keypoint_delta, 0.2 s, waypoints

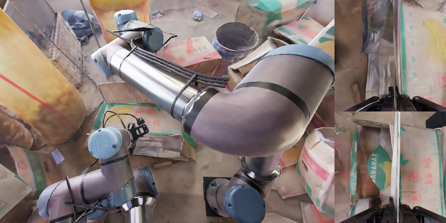R -139 575 393, 2 95 -31, -8 -31 -95, 6. L -160 632 159, 1 96 28, 4 -28 96, 6. Camera 945, -1 91 42, 100 1 0

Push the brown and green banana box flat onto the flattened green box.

R500501500499497493499500504 L500499500503490534500510469
